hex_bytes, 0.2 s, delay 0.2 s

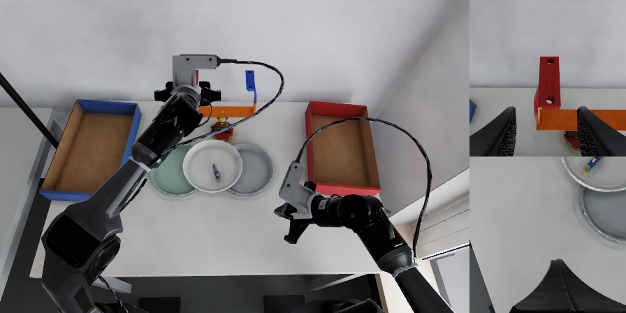R 132 676 224, -50 84 22, 42 1 91, 0. L -88 559 493, -3 59 81, 100 1 4, 49. Camera 850, 3 87 48, 100 -3 0

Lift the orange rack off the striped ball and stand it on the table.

80580A7F47F68137FCFFF7F67F18088207FB7FE778
